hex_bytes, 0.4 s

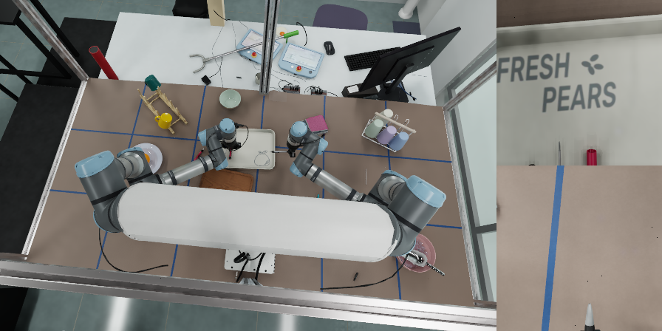R 252 1553 662, 0 100 4, 2 4 -100, 10. L -98 1627 706, 1 100 0, 99 -1 -10, 9. Camera 1650, 0 94 35, 100 -1 0

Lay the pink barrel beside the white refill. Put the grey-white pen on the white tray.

7E17FA7F8800800800FF48007FC76F81380C802C6C
